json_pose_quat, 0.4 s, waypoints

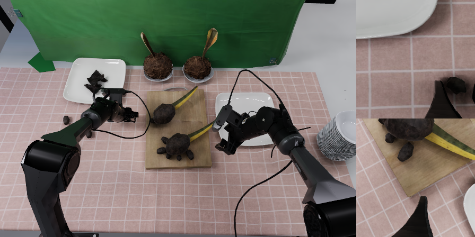R 323 -155 134, 19 37 -91, 89 -46 0, 70. L 459 207 22, 41 -3 -91, -2 -100 2, 35. Camera -28 0 863, 50 -1 -87, 2 -100 2
{"right": {"position": [0.323, -0.155, 0.134], "rotation": [0.111, -0.835, -0.507, -0.183], "gripper": 0.070}, "left": {"position": [0.459, 0.207, 0.022], "rotation": [0.012, 0.978, -0.009, 0.208], "gripper": 0.035}}

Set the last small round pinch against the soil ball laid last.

{"left": {"position": [0.460, 0.207, 0.016], "rotation": [0.011, 0.978, -0.008, 0.207], "gripper": 0.034}}
